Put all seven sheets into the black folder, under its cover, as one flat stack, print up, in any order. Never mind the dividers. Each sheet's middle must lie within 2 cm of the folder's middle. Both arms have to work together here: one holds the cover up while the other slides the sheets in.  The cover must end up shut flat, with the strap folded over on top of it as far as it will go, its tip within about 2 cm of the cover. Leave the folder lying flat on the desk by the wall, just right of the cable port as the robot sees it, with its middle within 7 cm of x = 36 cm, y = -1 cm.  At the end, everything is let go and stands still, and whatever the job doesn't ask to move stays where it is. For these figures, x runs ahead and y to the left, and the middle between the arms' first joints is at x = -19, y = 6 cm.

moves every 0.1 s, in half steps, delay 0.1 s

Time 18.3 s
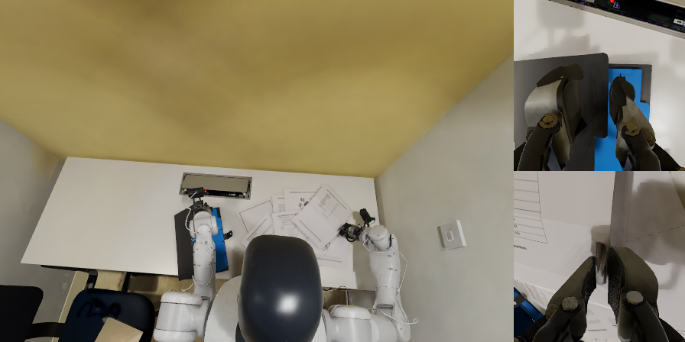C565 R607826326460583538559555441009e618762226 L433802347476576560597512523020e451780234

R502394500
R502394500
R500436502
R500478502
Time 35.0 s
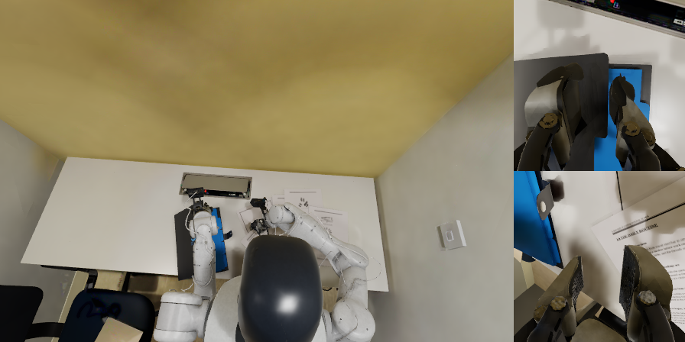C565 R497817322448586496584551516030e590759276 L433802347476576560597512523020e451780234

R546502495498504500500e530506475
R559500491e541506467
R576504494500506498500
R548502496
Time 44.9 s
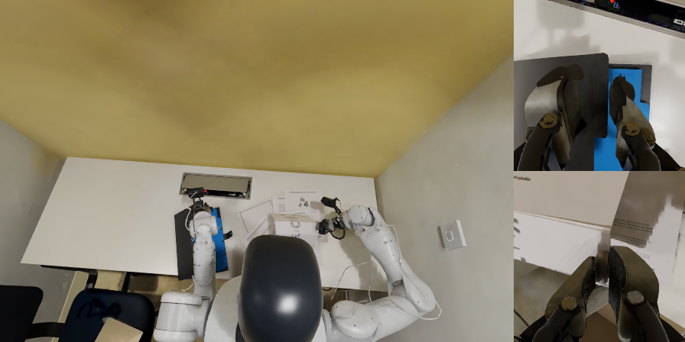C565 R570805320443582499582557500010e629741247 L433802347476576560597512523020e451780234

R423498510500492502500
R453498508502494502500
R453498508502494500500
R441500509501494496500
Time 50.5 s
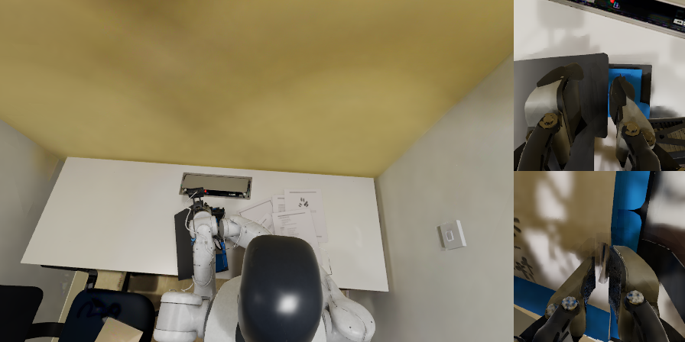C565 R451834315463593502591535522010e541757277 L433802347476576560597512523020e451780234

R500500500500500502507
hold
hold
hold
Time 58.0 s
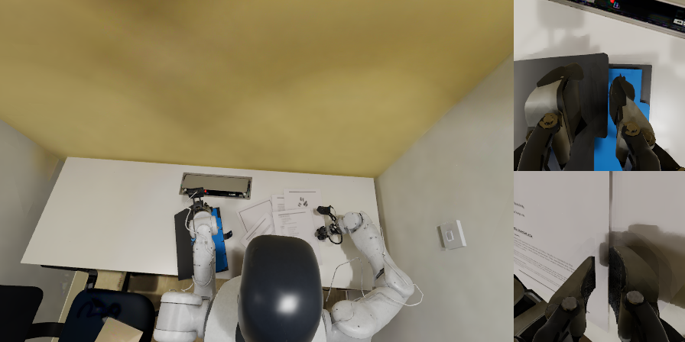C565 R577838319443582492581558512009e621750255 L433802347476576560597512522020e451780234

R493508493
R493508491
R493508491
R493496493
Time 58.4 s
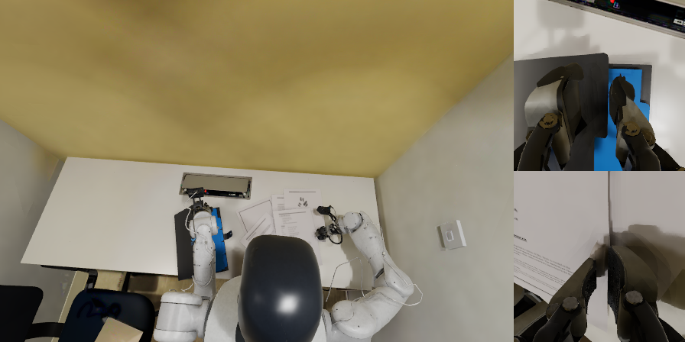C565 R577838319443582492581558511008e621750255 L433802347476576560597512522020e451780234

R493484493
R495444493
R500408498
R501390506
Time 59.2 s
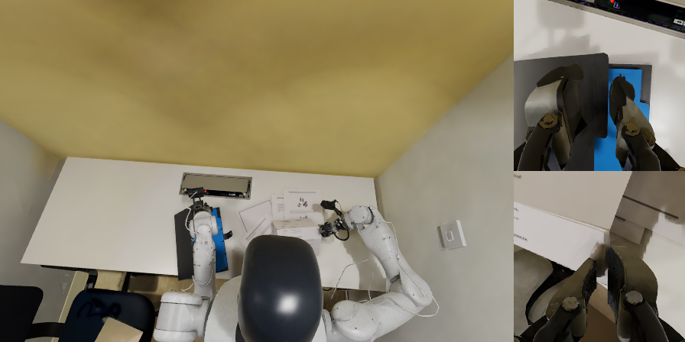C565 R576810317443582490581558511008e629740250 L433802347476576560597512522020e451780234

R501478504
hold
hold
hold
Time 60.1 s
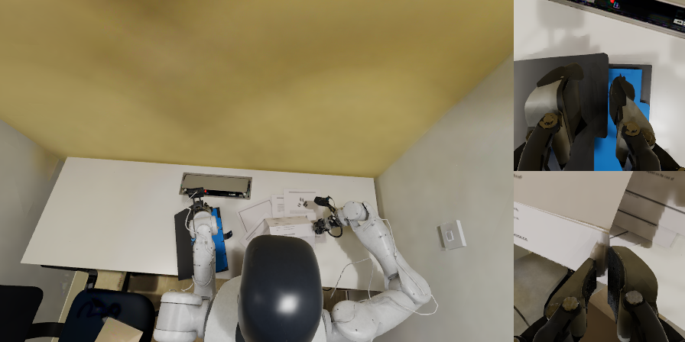C565 R565805319443581490581558511008e627740253 L433802347476576560597512522020e451780234

R439502514500498502500
R421500513501494504500
R451500510e488498526
R453498509e488496526
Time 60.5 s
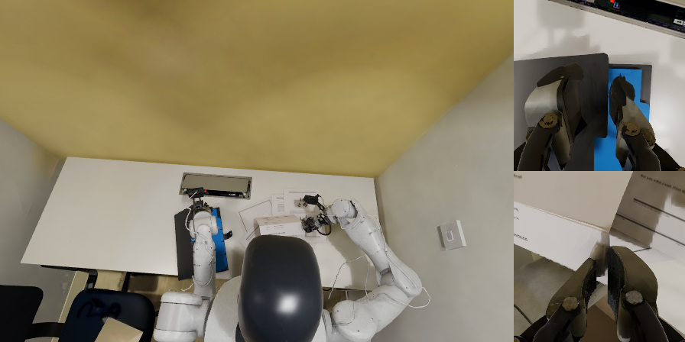C565 R552805321441580489579560513008e622743259 L433802347476576560597512522020e451780234

R443500513
R423500512500496502500
R449498508
R453498509501498504500
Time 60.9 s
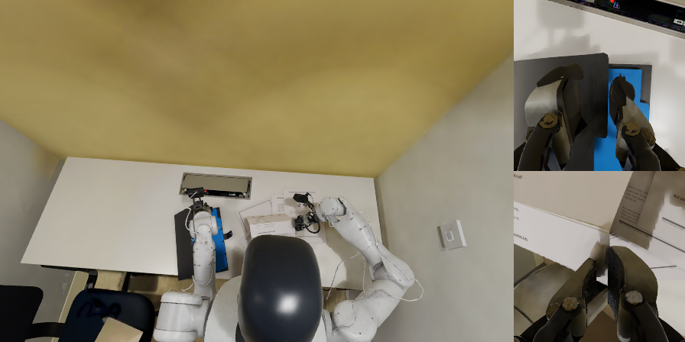C565 R542805323441580488579560513008e619744264 L433802347476576560597512522020e451780234

R441500513
R425498512501498504500
R451498510
R453498509500498502500
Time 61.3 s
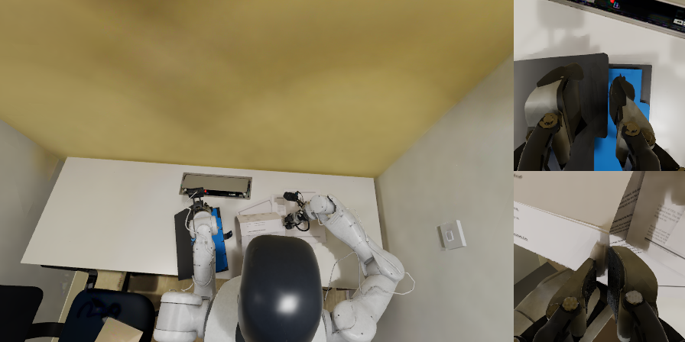C565 R529805325439578487577562514008e612747270 L433802347476576560597512522020e451780234

R439500514501500504500
R423496512
R451498508498498502500
R452502502500498498500
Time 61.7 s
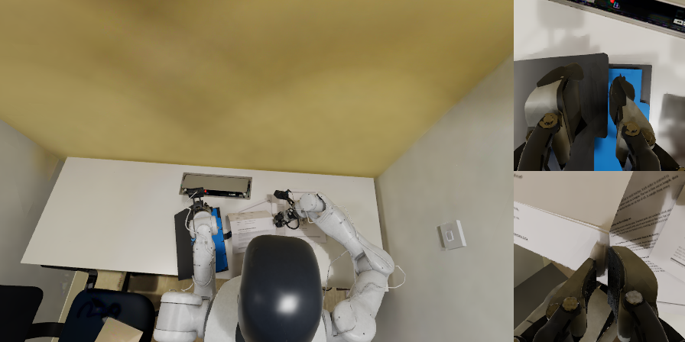C565 R519805327438577487576563514008e606749274 L433802347476576560597512522020e451780234

R441508501503500493500
R422508496503498493500
R449502498
R452506493503498491500
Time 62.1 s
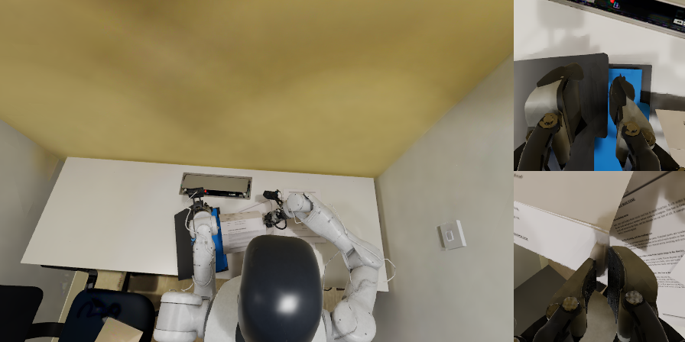C565 R507806326441579487578561515008e598751278 L433802347476576560597512522020e451780234

R444514493504500485500
R425512484504498485500
R452508491502498489500
R452510491503498491500
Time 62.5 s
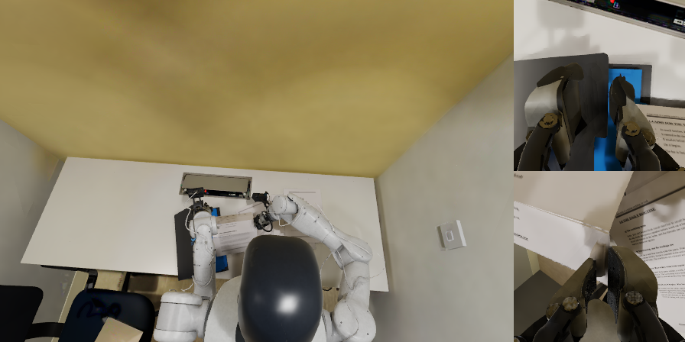C565 R496809324448585488583553516008e589751283 L433802347476576560597512522020e451780234

R444518493504502487500
R426518483504498487500
R454512491503498491500
R456516493
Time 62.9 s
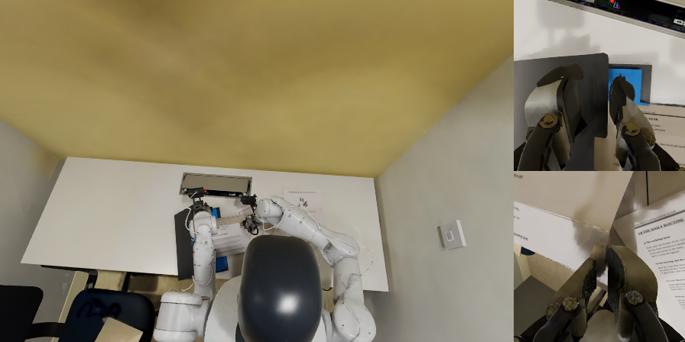C565 R485812322455589490587546517008e579751286 L433802347476576560597512522020e451780234

R448528494503502495500
R432534482
R456522489
R458524490501500496500
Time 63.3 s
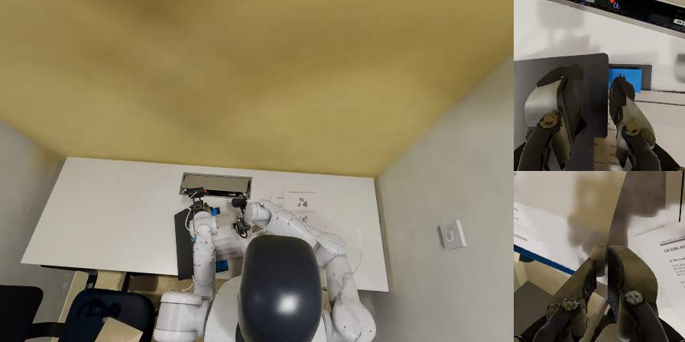C565 R475817320457590491588544518008e569753286 L433802347476576560597512522020e451780234

R448530492
R434532482501498496500
R439538485504498497500
R446536488e442516477
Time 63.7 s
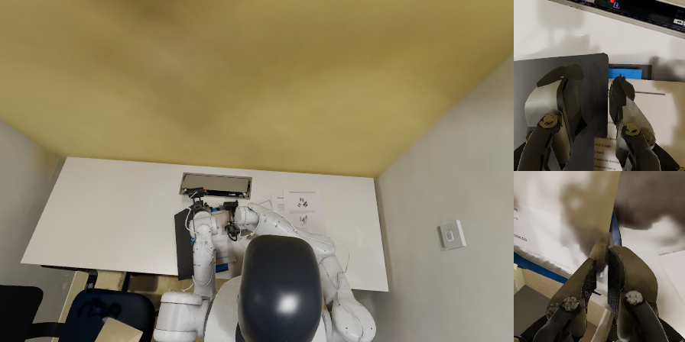C565 R463824318459591493589541519008e557754284 L433802347476576560597512522020e451780234

R458534488502500500500
R470520489
R477518494503500504500
R479518497
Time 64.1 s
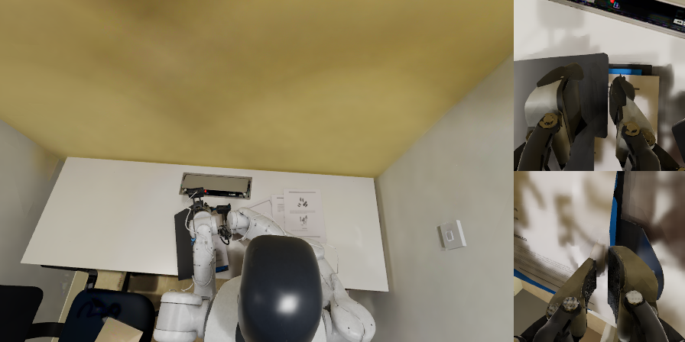C565 R456829317459591495589542520008e548756281 L433802347476576560597512522020e451780234

R483518495
R483514497502500502500
R488512498
R489512496
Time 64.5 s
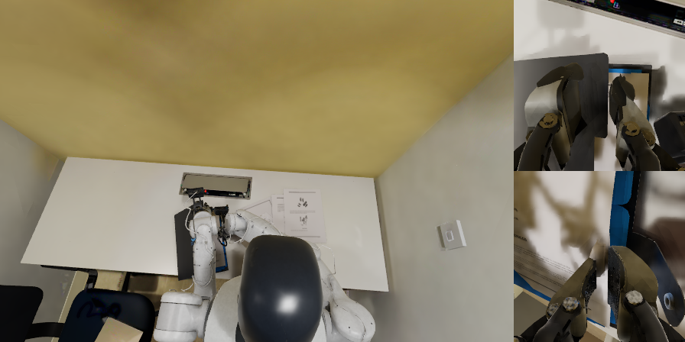C565 R453832316458590495588542520008e545757279 L433802347476576560597512522020e451780234

R489510498502500502500
R491508497
R491508497
R491506497
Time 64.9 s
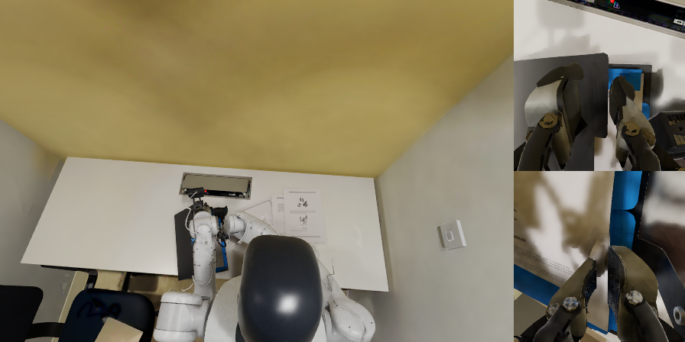C565 R452833315457590496588543520008e544757278 L433802347476576560597512522020e451780234

R494504499
hold
hold
hold
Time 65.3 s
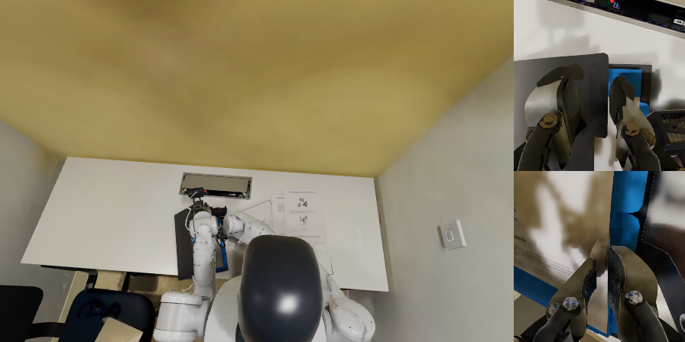C565 R451834315457590496588543520008e543757278 L433802347476576560597512522020e451780234

hold
R500500500502500502509
R500500500500500502509
R502500498500500500506
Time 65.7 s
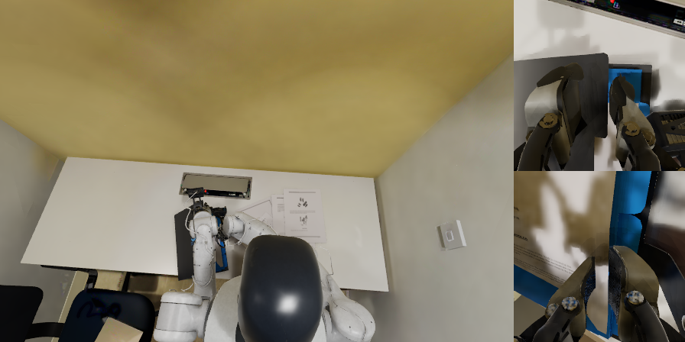C565 R451834315456590497588543521012e543757278 L433802347476576560597512522020e451780234

hold
hold
hold
R500502502500500500515
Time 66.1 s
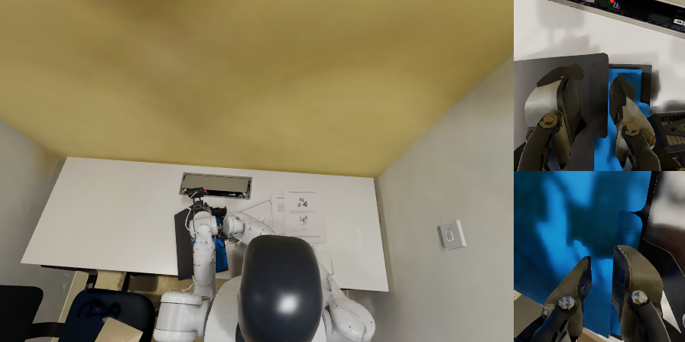C565 R451834315457590497588543521016e543757278 L433802347476576560597512522020e451780234

R500500500500500500515
R500500500500500500509
hold
hold
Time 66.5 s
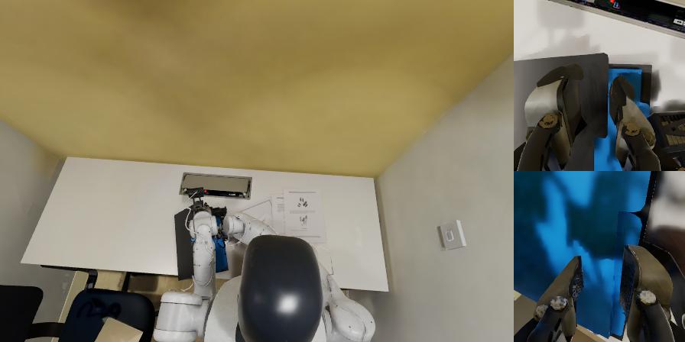C565 R451834315456590497588543521030e544758278 L433802347476576560597512522020e451780234

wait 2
R521460505498500512500
R542420510494498527500
R562430521495500519500
R567458524
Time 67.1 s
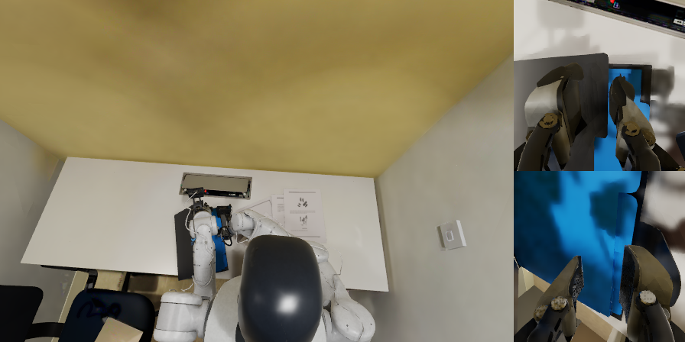C565 R459824317447585494582553520030e556759280 L433802347476576560597512522020e451780234

R564468520496500501500
R541480514
R541484518
R555484514498500500500
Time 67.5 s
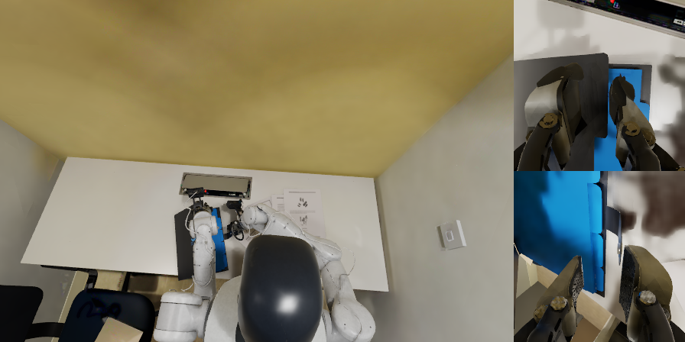C565 R467820320447584493582554519030e567758282 L433802347476576560597512522020e451780234

R571484523498500498500
R545488515
R543490513500502502500e531506491
R556492511498504502500e542510483
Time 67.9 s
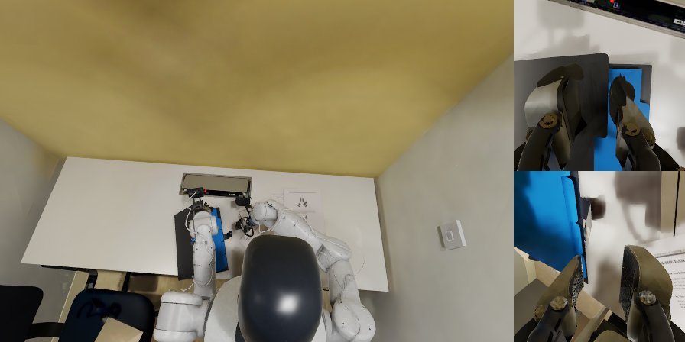C565 R478818323447585492583553519030e575757282 L433802347476576560597512522020e451780234

R574498517498506502500
R546498511
R546500509
R556500507498502502500
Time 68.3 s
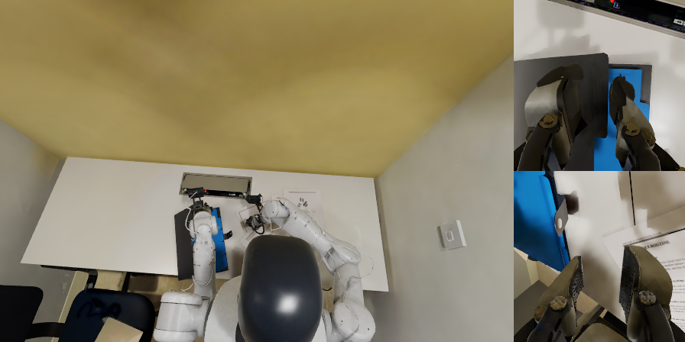C565 R490817326446584493582555517030e584758279 L433802347476576560597512522020e451780234

R573504515
R546502507
R544500509498502500500
R556498509496502503500
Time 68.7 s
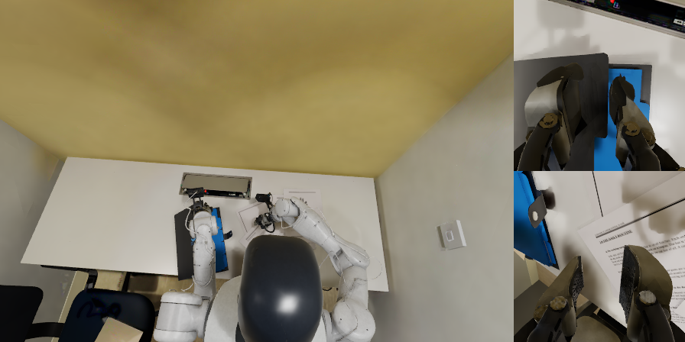C565 R501818328445584493582555515030e591757277 L433802347476576560597512522020e451780234

R575502516498506502500
R548502511e524504484
R546502507e520504485
R556500509498502502500
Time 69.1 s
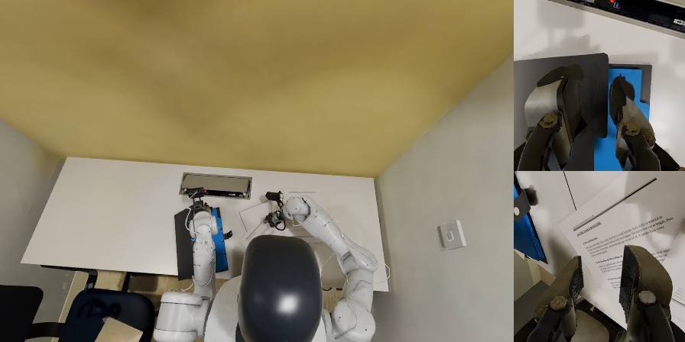C565 R513818330444583493582556513030e598757274 L433802347476576560597512522020e451780234

R575504516
R548502509
R546502509498504500500
R556500511498504502500
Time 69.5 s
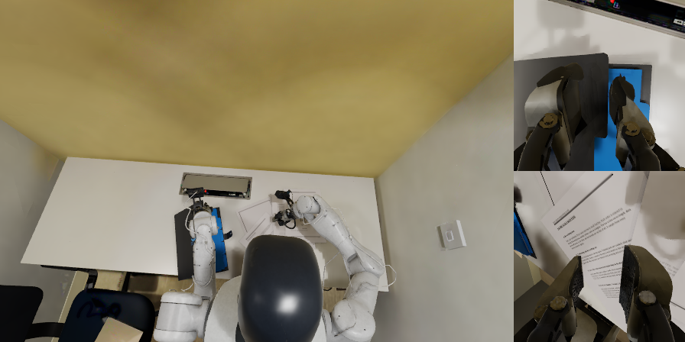C565 R524818332444582494582556512030e602756271 L433802347476576560597512522020e451780234

R575504516498506502500
R548502509
R548504509
R558502511498502502500
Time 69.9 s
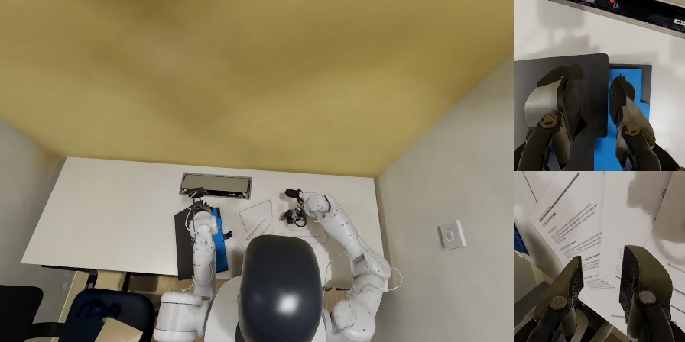C565 R535819335443582495581558510030e607754269 L433802347476576560597512522020e451780234

R575502516498506500500
R547500513
R546500511498504502500
R559500513
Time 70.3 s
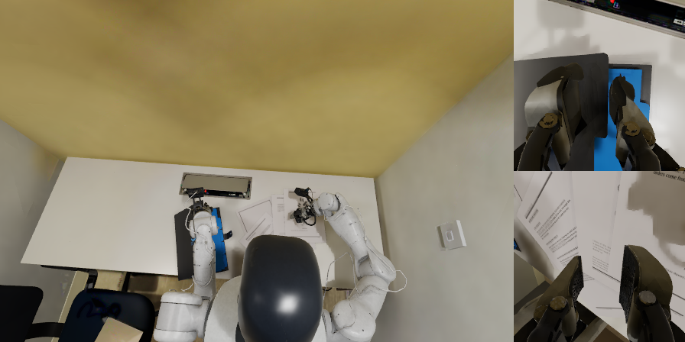C565 R546820337442581495581559508030e610752268 L433802347476576560597512522020e451780234

R578502518500506500500e520478501
R547498513e515480504
R548500511
R557500513498502502500
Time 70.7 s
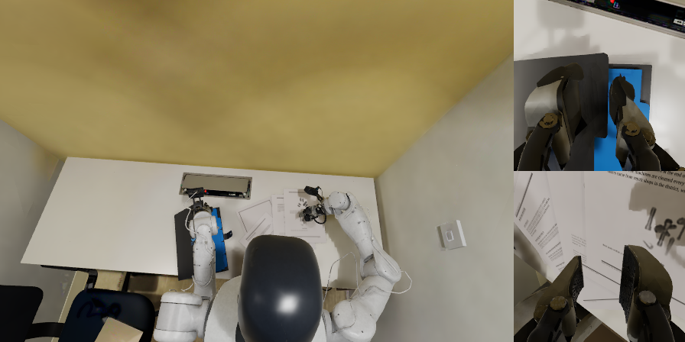C565 R557820339442581497581559506030e612750268 L433802347476576560597512522020e451780234

R575502516498506502500
R549500513
R547500513
R557498515498502502500
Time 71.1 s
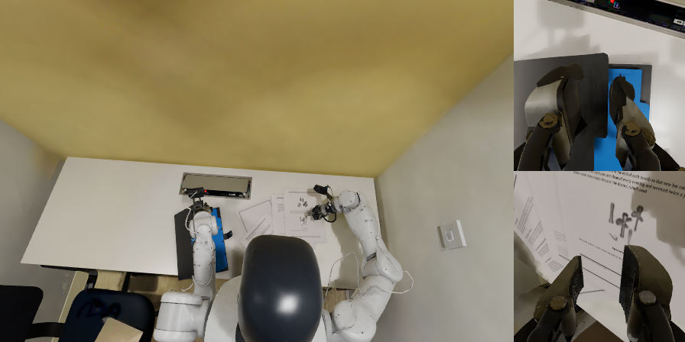C565 R569821341441581497580559505030e613748269 L433802347476576560597512522020e451780234

R568500518498506500500
R545498513e498482514
R534498511500504502500e499482516
R538500510
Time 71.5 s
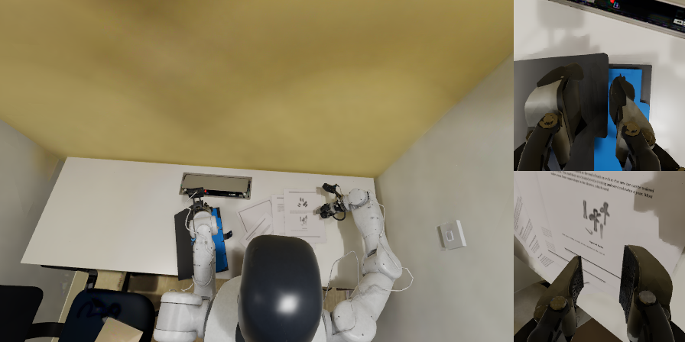C565 R579821344440580498580560503030e611746271 L433802347476576560597512522020e451780234

R538500508
R523498506
R517498507
R515498506498502502500
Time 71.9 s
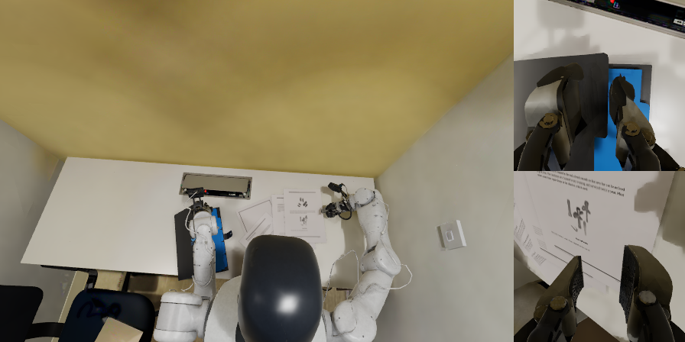C565 R586822345440580499580560502030e610744274 L433802347476576560597512522020e451780234

R511498504
R511498504
R509498505
R509498505
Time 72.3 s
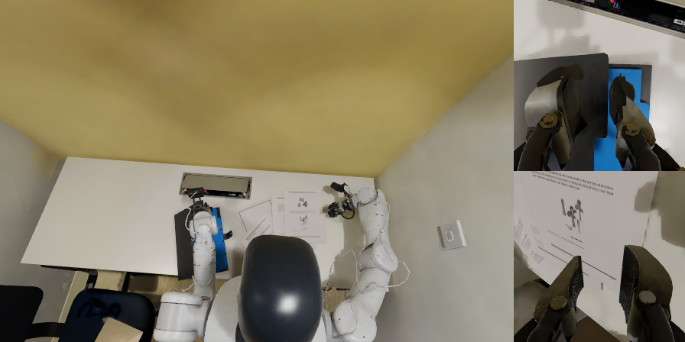C565 R589822346440580498580560501030e608743276 L433802347476576560597512522020e451780234

R509498505e494486513
R505496503e497488509
R506500501
hold
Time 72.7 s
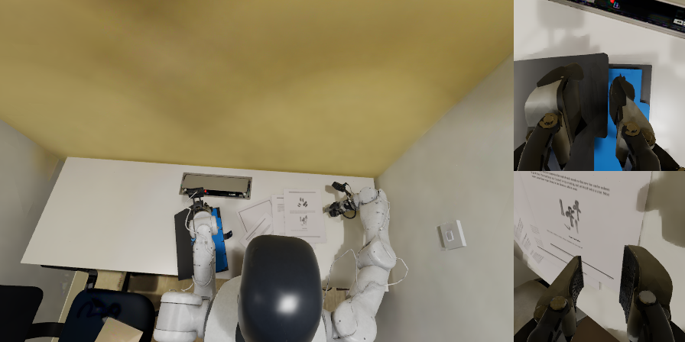C565 R590822346439579498579561501030e606742278 L433802347476576560597512522020e451780234

hold
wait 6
R494528501
R488558502500502500500
R484568501500504498500e426522532
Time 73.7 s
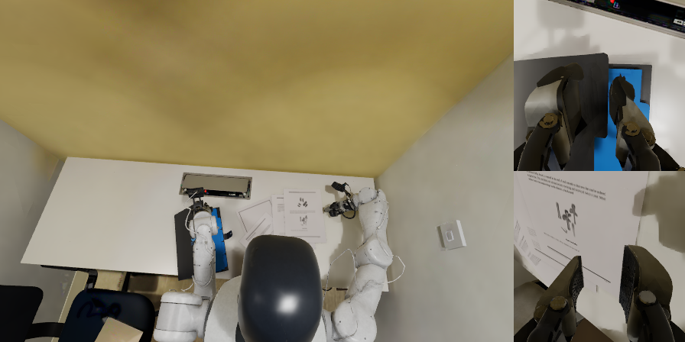C565 R590825347439579499579561502030e603743280 L433802347476576560597512522020e451780234

R489552496501506496500
R497526494
R501510496
hold
